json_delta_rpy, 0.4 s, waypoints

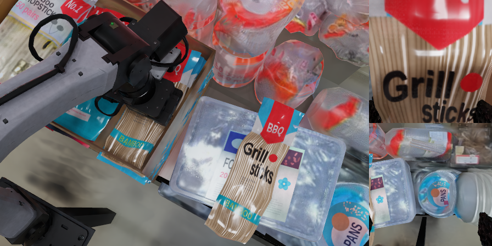R 273 -278 423, 47 0 -88, -3 -100 -2, 94. L 286 140 194, -1 -12 -99, 4 -99 12, 79. Camera 153 -3 899, 19 10 -98, 47 -88 0

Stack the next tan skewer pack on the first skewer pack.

{"right": {"position": {"x": -0.1, "y": 0.1, "z": 0.0}}, "left": {"position": {"x": -1.4, "y": 0.7, "z": 42.6}, "rotation": {"roll": -0.5, "pitch": -0.2, "yaw": -0.1}, "grip": 0.63}}
